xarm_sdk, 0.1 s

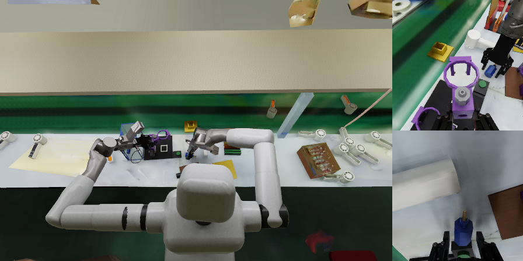R 427 67 27, 5 31 -95, -99 17 0, 43. L 444 254 171, 41 -71 -58, -87 -50 0, 30. Camera -139 25 1234, 52 -1 -85, -1 -100 0
right.set_servo_cartesian([427.3, 67.5, 27.3, 179.9, 18.1, -99.9])
right.set_gripper_position(524)
left.set_servo_cartesian([444.3, 254.3, 171.5, -179.8, -54.8, -60.3])
left.set_gripper_position(362)

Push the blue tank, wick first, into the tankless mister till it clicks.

right.set_servo_cartesian([426.9, 68.5, 18.7, 179.9, 17.9, -100.0])
right.set_gripper_position(529)
left.set_servo_cartesian([444.2, 254.2, 171.7, -179.8, -54.8, -60.4])
left.set_gripper_position(0)
